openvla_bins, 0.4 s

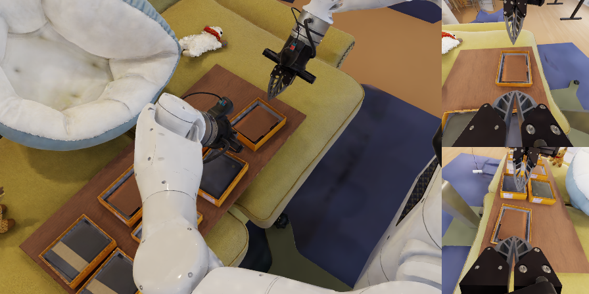R 136 -134 1144, -44 81 39, -81 -54 22, 0. L 26 -30 1076, 43 4 90, 73 57 -38, 0. Camera 974, 0 -55 -83

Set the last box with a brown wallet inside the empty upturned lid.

134 121 133 128 128 128 0 134 121 132 128 128 128 0
